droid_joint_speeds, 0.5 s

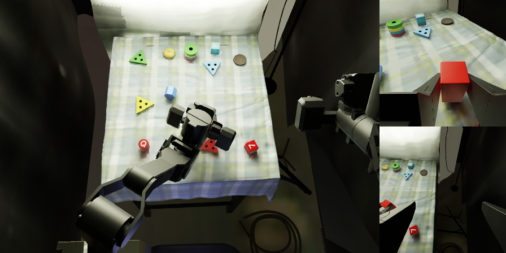R joints 0 70 75 -44 1 -1, 356 -252 295, 77 -2 -64, 0 -100 2, 86. L joints -33 117 57 29 -7 -1, 447 -18 52, 78 -37 -51, -45 -89 -5, 25. Camera 52 53 846, 41 -2 -91, -2 -100 1

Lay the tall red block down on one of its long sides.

[0.00, 0.00, 0.00, 0.00, 0.00, 0.00, 0.00, -0.01, -0.05, 0.39, -0.75, -0.12, 1.04, 1.00]
